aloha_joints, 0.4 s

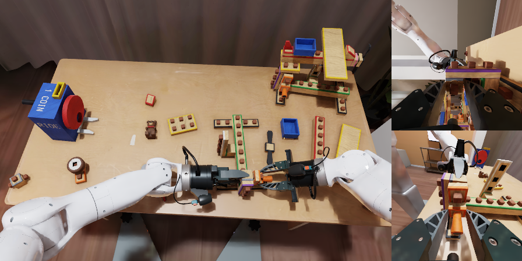R joints -23 -28 -22 -69 54 -40 59, 359 -224 64, -1 87 -50, 99 7 11, 31. L joints 56 -67 -13 -71 62 -29 30, 354 -170 97, 8 -100 1, 0 -1 -100, 31. Camera 105 -46 829, 47 3 -88, 7 -100 0
[0.978, -1.168, -0.221, -1.237, 1.079, -0.501, 0.528, 0.38, -0.396, -0.481, -0.381, -1.196, 0.947, -0.702, 1.023, 0.38]

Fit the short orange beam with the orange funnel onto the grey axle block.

[0.978, -1.168, -0.221, -1.237, 1.079, -0.501, 0.526, 0.00, -0.393, -0.478, -0.380, -1.208, 0.942, -0.695, 1.016, 0.61]
